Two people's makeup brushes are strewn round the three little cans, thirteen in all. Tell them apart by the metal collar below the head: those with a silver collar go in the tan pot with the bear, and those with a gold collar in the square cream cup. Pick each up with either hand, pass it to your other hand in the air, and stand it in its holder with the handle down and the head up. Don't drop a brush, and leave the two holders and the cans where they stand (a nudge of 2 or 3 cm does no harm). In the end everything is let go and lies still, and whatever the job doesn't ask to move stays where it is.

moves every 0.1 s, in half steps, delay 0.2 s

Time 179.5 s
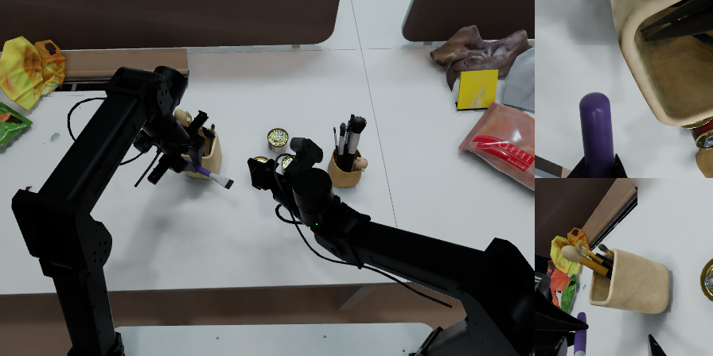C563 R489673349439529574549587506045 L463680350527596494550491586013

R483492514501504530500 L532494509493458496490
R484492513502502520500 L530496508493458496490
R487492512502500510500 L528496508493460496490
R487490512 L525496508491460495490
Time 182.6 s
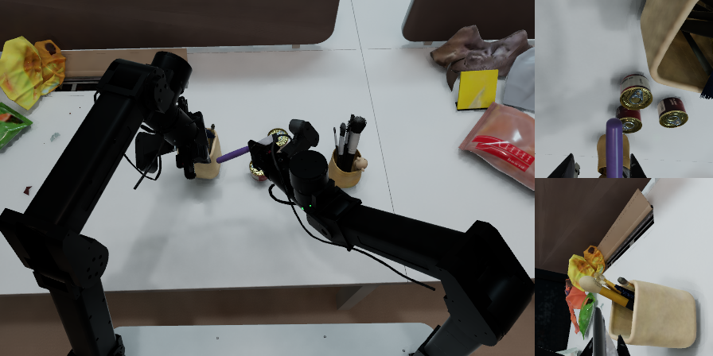C563 R489667359440525576547588508011 L468667351533594506483499599031

R551468502507494461490 L470498477
R553468503507494461490 L471498478
R556476503507494461490 L476500479
R558480503508494462490 L477500480
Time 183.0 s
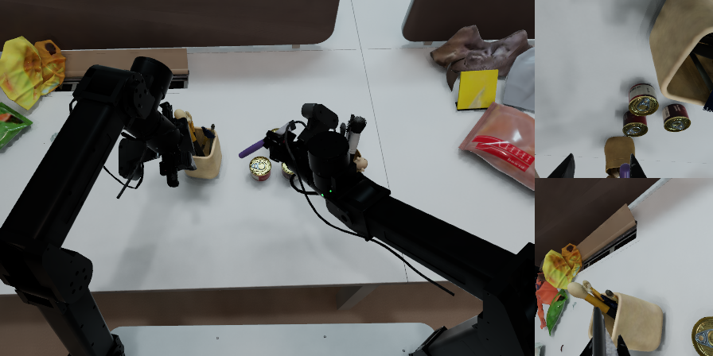C563 R499660359445534576565575513011 L462665346533594506483500599031

R561486502508494462490 L480500483
R560490504508494462490 L483500483
R561498505508494462490 L485500484
R563504504508494462490 L485500484
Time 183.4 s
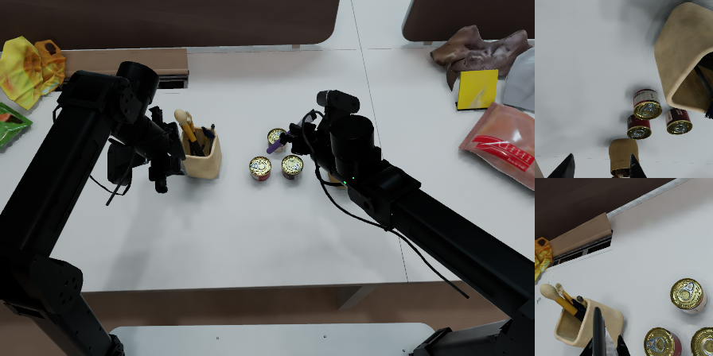C563 R512656361453543577581556518011 L457664343533594506483499599031

R563512504508494462490 L486502485
R560518504508494462490 L488502487
R559526505507494464490 L492502491
R559532505506496463490 L497504495
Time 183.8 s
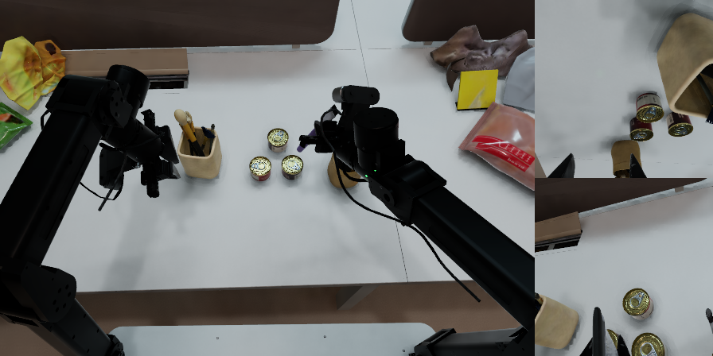C563 R524657362461548579591536523011 L455664341533594506483499599031

R559530505508496462490 L498504496
R559528505508496462490 L500504497
R549532508507496467490 L500504497
R538536508505496470490 L500504497
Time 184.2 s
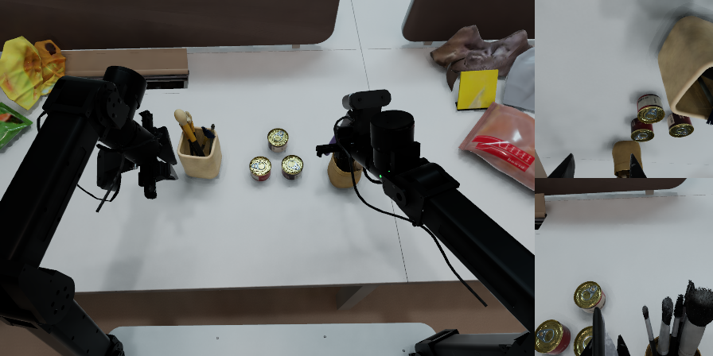C563 R535663363471553580596514525011 L454664341533594506484499599031

R520540507497496482507 L500504497
R512544508491496492500
R503544505489498498500
R500544503489498501500
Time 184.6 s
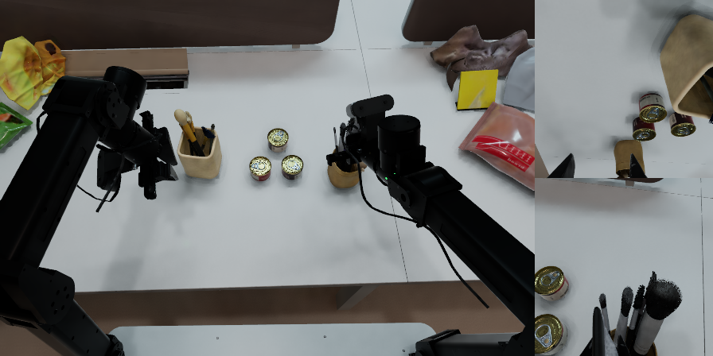C563 R541669364477557579596502527011 L454664340534594505484500599031

R499540502487498502500
R499536502487498502500
R499532502490498502500
R497528503490498502500
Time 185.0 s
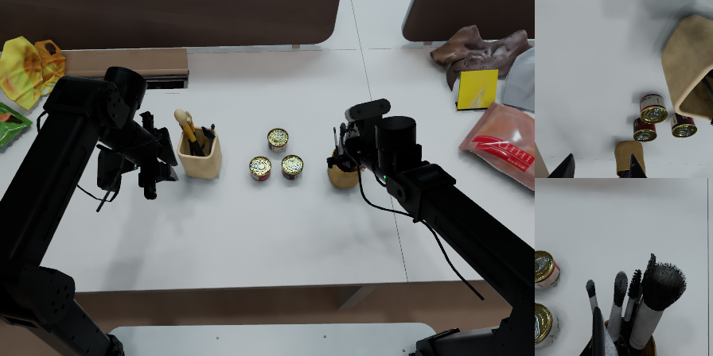C563 R541677365476562575596504527011 L454664340533594505484501599031

R497526503492498503500
R497522500493498502500
R497514500
R499516502496500502500
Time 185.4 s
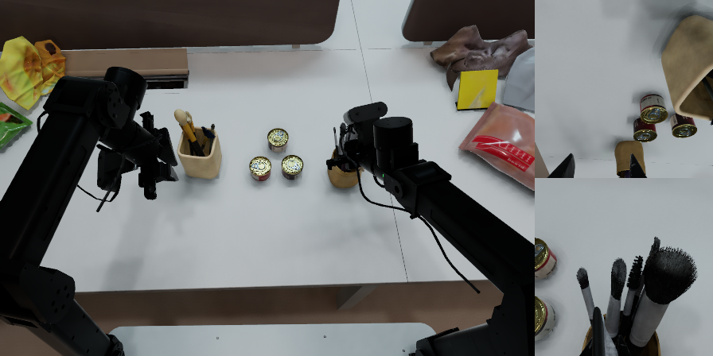C563 R541681365475565572596506527011 L454664340533594505484501599031

R499520502493500502500
R499514502
R497512500
R497512500496498502500
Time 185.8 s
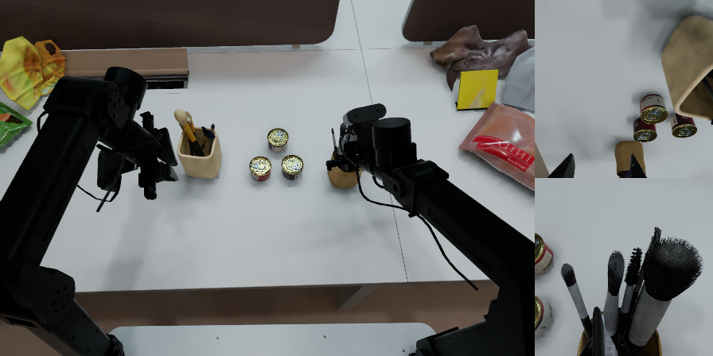C563 R542683365475567570596507527011 L454664340533594505484501599031

R497512500
R497508500
R499504502
R499504502
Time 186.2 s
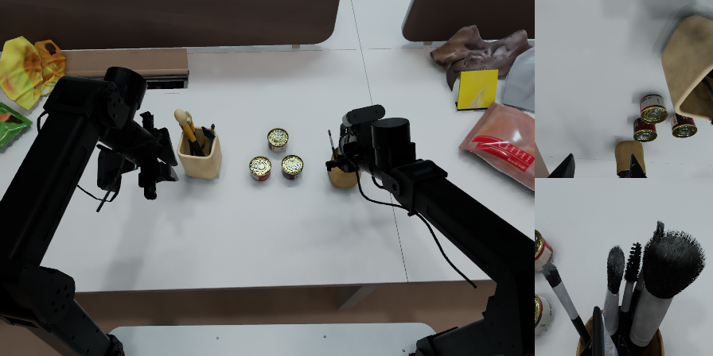C563 R541684365475568569596508527011 L454664340533594505484501599031

R498504499
R498504499
R498504499
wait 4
R498502499500500500514
R498502499500500500513
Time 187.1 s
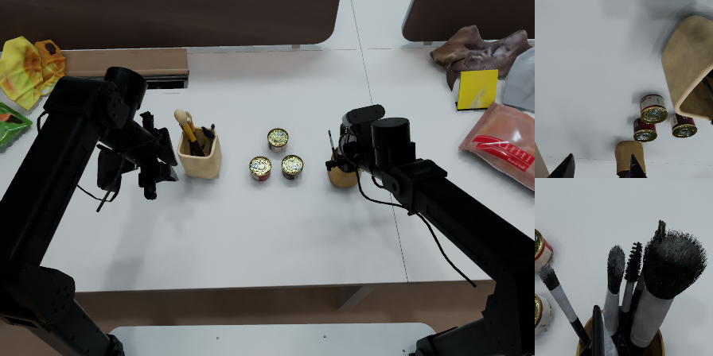C563 R541684366475568569596508527011 L454664340533594505484501599031

R500500500500500500509
hold
hold
R500502500
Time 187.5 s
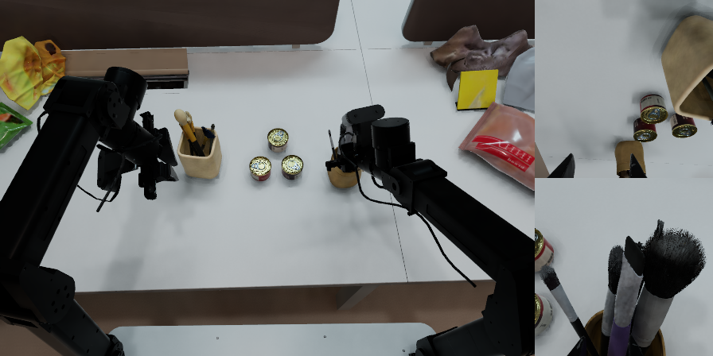C563 R541685366474568569596508528023 L454664340533594505484501599031

R506490487
R511478472
R523452443
R531436421
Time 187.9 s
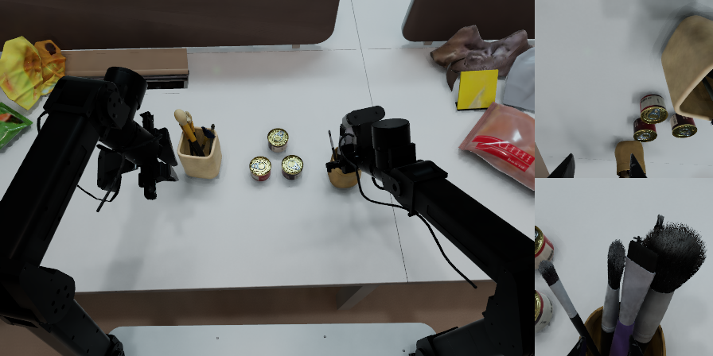C563 R542684363474568568596508528023 L454664340533594505484501599031

R536430409500500500526
R537434408497500500526
R531450421496500499516
R525462434
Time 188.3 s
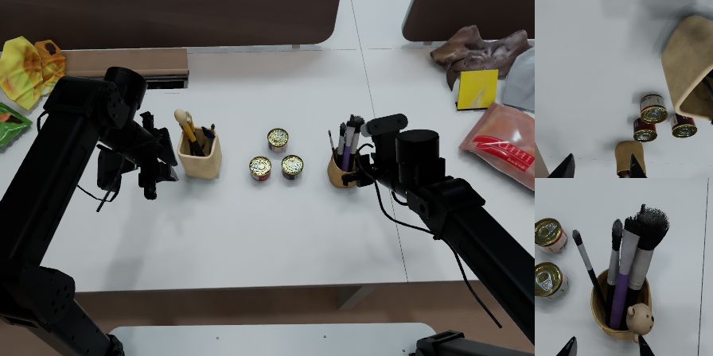C563 R547671350474567570596509527040 L454664340533594505484501599031

R513482464
R506492487
hold
hold
